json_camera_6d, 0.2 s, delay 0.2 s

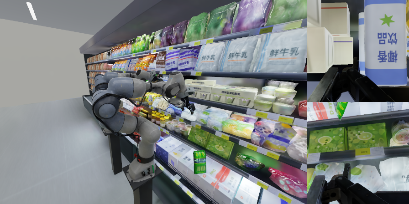R 273 82 887, 39 78 49, -56 -22 80, 88. L 99 -249 1371, 73 16 66, -63 -21 75, 67. Camera 993, 0 -96 -27
{"right": {"position": [0.273, 0.082, 0.887], "rotation": [-0.734, 0.583, -0.347, -0.556, -0.223, 0.801], "gripper": 0.088}, "left": {"position": [0.099, -0.249, 1.371], "rotation": [-0.255, 0.966, 0.051, -0.630, -0.206, 0.749], "gripper": 0.067}}

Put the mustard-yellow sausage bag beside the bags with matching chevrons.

{"right": {"position": [0.273, 0.082, 0.887], "rotation": [-0.734, 0.583, -0.347, -0.556, -0.223, 0.801], "gripper": 0.088}, "left": {"position": [0.099, -0.251, 1.371], "rotation": [-0.254, 0.965, 0.068, -0.630, -0.218, 0.745], "gripper": 0.067}}
